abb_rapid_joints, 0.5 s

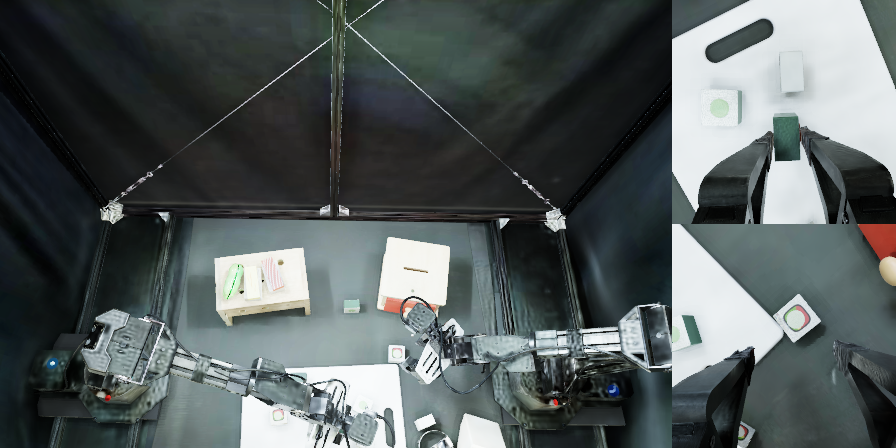R joints -5 -21 58 -18 23 51, 47 -178 79, 16 48 -86, 77 -61 -20, 60. L joints -11 19 6 -6 39 11, -109 -25 75, -15 -38 -91, -94 34 1, 21. Camera -217 3 1228, 45 -1 -89, 1 -100 1
T_ROB_R: MoveAbsJ [-5.2,-20.6,58.0,-17.6,22.8,51.3], vmax, fine, tool0;
T_ROB_R: g_MoveTo 60.0;
T_ROB_L: MoveAbsJ [-11.2,19.0,6.2,-5.6,39.3,11.5], vmax, fine, tool0;
T_ROB_L: g_MoveTo 20.5;

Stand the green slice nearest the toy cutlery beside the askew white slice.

T_ROB_L: MoveAbsJ [-11.2,19.3,6.5,-6.0,39.1,11.8], vmax, fine, tool0;
T_ROB_L: g_MoveTo 0.0;
